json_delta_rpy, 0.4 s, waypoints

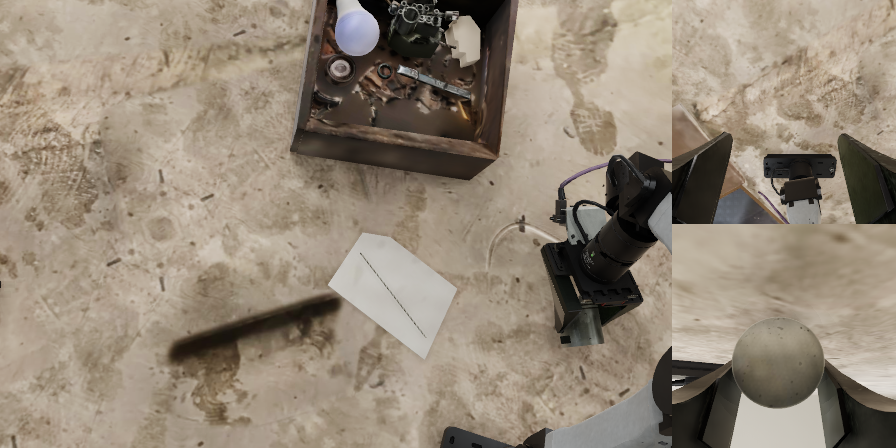R 228 -444 32, -33 -14 -94, 40 -92 -1, 57. L 269 447 310, 44 -1 -90, 0 -100 2, 87. Camera 11 3 866, 27 -9 -96, 30 -94 17

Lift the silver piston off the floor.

{"right": {"position": {"x": 1.9, "y": 1.2, "z": 53.7}, "rotation": {"roll": 0.1, "pitch": -0.6, "yaw": 0.0}, "grip": 0.18}, "left": {"position": {"x": -0.1, "y": 0.0, "z": 0.0}}}
